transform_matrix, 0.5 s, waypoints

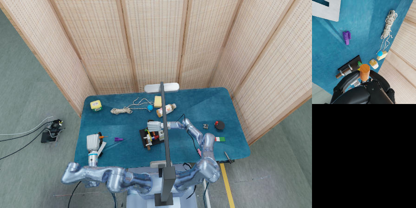R 456 49 103, 31 7 -95, -25 97 -1, 11, tips -27 101 105, -49 110 130, -52 87 95, -55 85 65, -70 83 53. L 333 409 209, 54 -49 -69, 81 7 58, 15, tips 19 102 110, 43 112 135, 38 76 82, 48 74 63, 62 70 51. Camera -181 36 1406, 54 -2 -84, -6 -100 -1
right matrix: -0.918 -0.249 0.308 0.456 -0.238 0.968 0.074 0.049 -0.317 -0.006 -0.948 0.103; gripper: 0.011; thumb: -0.027 0.101 0.105; index: -0.049 0.110 0.130; middle: -0.052 0.087 0.095; ring: -0.055 0.085 0.065; little: -0.070 0.083 0.053
left matrix: 0.233 0.810 0.537 0.333 0.870 0.073 -0.487 0.409 -0.434 0.581 -0.688 0.209; gripper: 0.015; thumb: 0.019 0.102 0.110; index: 0.043 0.112 0.135; middle: 0.038 0.076 0.082; ring: 0.048 0.074 0.063; little: 0.062 0.070 0.051

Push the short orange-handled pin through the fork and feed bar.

right matrix: -0.917 -0.254 0.307 0.446 -0.245 0.967 0.071 0.046 -0.314 -0.010 -0.949 0.101; gripper: 0.000; thumb: -0.028 0.101 0.105; index: -0.049 0.110 0.129
left matrix: 0.233 0.811 0.536 0.334 0.870 0.073 -0.488 0.408 -0.435 0.581 -0.688 0.209; gripper: 0.000; thumb: 0.019 0.102 0.111; index: 0.043 0.111 0.135
